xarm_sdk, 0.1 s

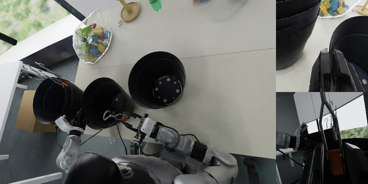R 175 107 208, 30 87 40, 95 -23 -20, 26. L 185 368 172, 86 33 -38, 43 -88 20, 3. Camera 155 -204 718, 20 46 -87, 13 -89 -44
right.set_servo_cartesian([174.7, 106.5, 208.0, -26.6, -63.8, -79.6])
right.set_gripper_position(266)
left.set_servo_cartesian([184.6, 368.1, 172.3, 152.5, -64.9, 51.1])
left.set_gripper_position(34)

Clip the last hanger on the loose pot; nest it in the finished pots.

right.set_servo_cartesian([181.9, 136.9, 226.3, -24.1, -58.8, -84.4])
right.set_gripper_position(0)
left.set_servo_cartesian([184.7, 368.0, 172.3, 152.3, -65.0, 51.3])
left.set_gripper_position(0)
